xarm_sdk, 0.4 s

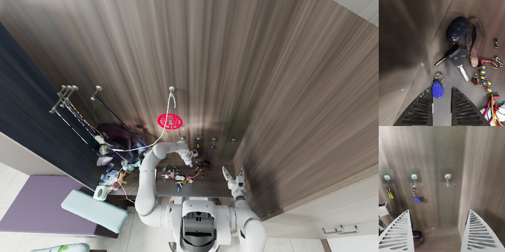R 360 -258 340, 94 0 -34, -1 -100 -3, 119. L 526 49 36, 8 -15 -98, -92 -40 -2, 40. Camera -121 28 1446, 62 2 -79, 3 -100 -1
right.set_servo_cartesian([360.2, -258.4, 339.6, -174.8, -70.2, -5.7])
right.set_gripper_position(840)
left.set_servo_cartesian([526.3, 49.0, 36.4, -179.1, -10.1, -66.6])
left.set_gripper_position(284)

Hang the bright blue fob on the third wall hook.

left.set_servo_cartesian([534.8, 54.6, 30.4, -179.3, -10.9, -65.6])
left.set_gripper_position(292)
